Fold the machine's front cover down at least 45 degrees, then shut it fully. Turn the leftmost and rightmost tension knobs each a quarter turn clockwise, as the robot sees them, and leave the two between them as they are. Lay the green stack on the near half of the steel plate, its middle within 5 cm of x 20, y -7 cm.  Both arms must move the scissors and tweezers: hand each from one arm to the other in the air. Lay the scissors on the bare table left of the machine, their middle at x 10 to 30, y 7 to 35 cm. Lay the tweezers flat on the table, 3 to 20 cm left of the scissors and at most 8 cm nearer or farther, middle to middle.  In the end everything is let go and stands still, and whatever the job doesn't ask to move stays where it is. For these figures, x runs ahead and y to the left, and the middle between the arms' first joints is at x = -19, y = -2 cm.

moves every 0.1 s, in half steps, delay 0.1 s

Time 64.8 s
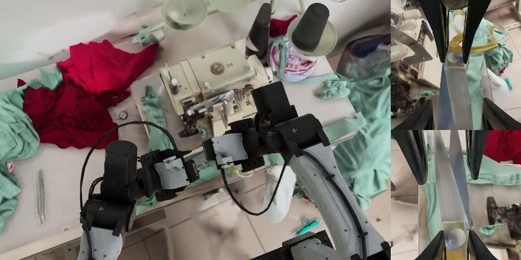C570 R511712317432573499471475592020 L493715308577547542535523409043

R497496497 L508518508
L507522505
L506522501
L506518501
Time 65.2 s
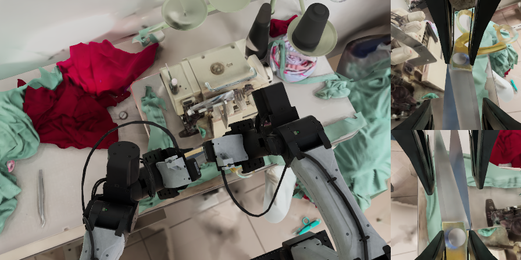C570 R511711317431572499471473592020 L494715309577546544537525410043

L504516500
L504516500
L504516500
L504514500
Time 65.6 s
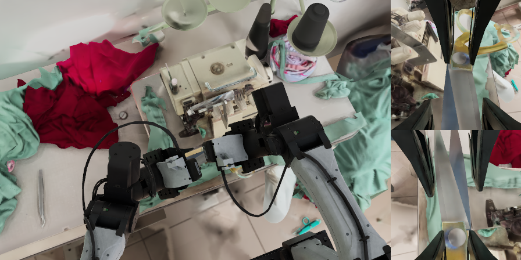C570 R510711317431572499471473592020 L494716309577546545537525410043

L503508499497500501491
L500502500498500499491
L500500500500500500482
L500500500500500500482
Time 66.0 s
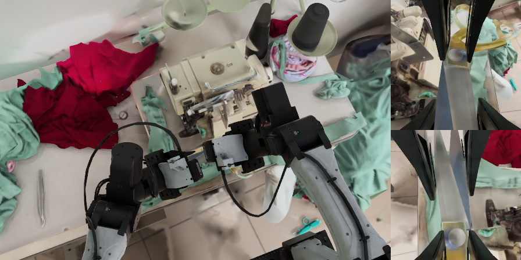C570 R510711317431572499471473592020 L494717309577547544537524410032

L500500500500500500482
L501500498500502500485
L502500496502502501486
L502500496502504501491
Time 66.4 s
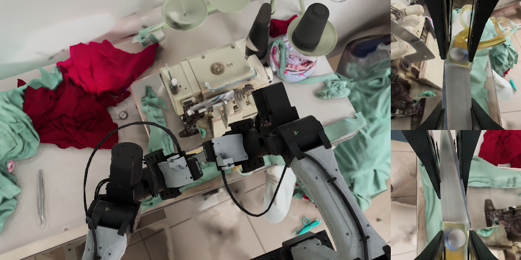C570 R510711317431572499471473592021 L494717309576547545539523411020

L501500498502504501491
L501500498502502501491
hold
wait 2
R501500498498500499515
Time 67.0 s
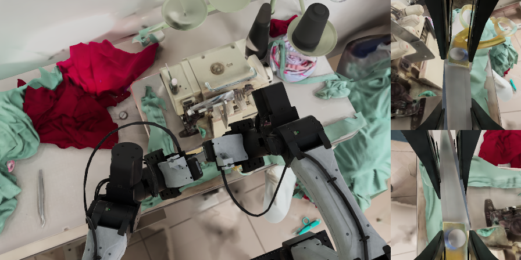C570 R510711317431572499471473592021 L494717309576547545539523411019

R501500498498500499515
R501500498500500500511
R504504502 L503488503
R504504502 L502480505
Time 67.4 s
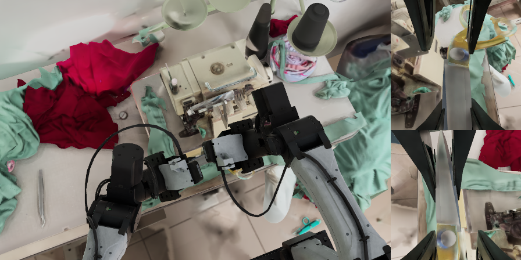C570 R510711316429571498471473592035 L494720308576549543536524410019

R504504502 L502480505
R511500496500500496500 L502480505
R517496490498498495500 L502480505
R534480487498496495500 L502480505
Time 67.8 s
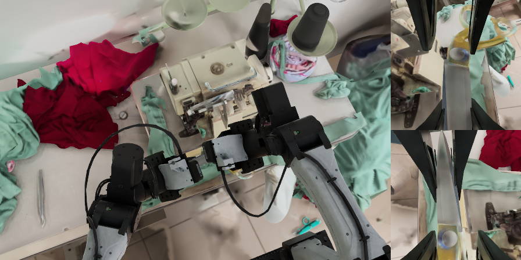C570 R510711316430571498470474592035 L494720308576549543537522410019

R545464487498496495500 L502482505
R559460495501496498500 L488486493503504499490
R566464498 L474488480501506498490
R563482506496496500500 L435486458500506500490
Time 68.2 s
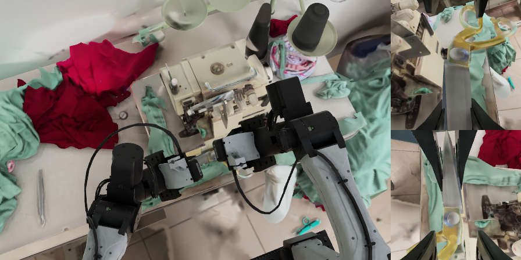C570 R516704316431572500470471591035 L494719308576548543537522410019

R554496511494496499500 L398488440
R538506508494498499500 L372496429495502498490
R528506506 L365512419486502496490
R515504500 L371536421475502491490
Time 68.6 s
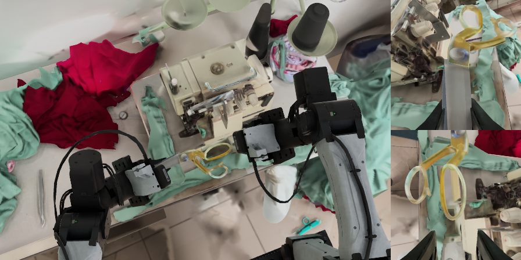C570 R525702320431572501471471591035 L475713304574546550542527413019

R509502500 L375544426469502486490
R503504497 L379548442465500480490
R503504499495502502500 L379556451461498474490
R504504500495502502500 L388576462464496473490
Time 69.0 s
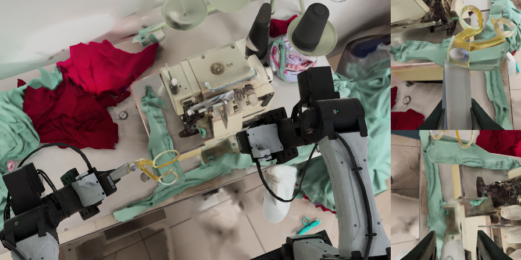C570 R525702320431572500469470590035 L448720299569551552551518416019

R504504500495502502500 L395588471468494473490
R503504499495502502500 L423610481480494476490
R501504498 L441626494487492481490
L470634493490494483490
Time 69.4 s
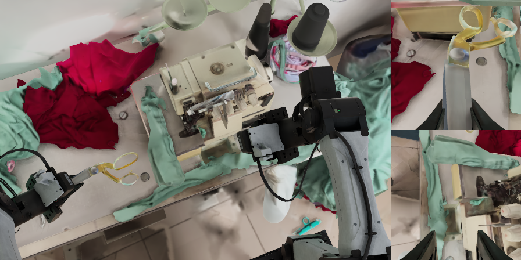C570 R526702320430572500470471591035 L426736298567554551558505419019

L489638491492494483490
L508624482489498480490
L517606477489498480490
L522574475489500480490
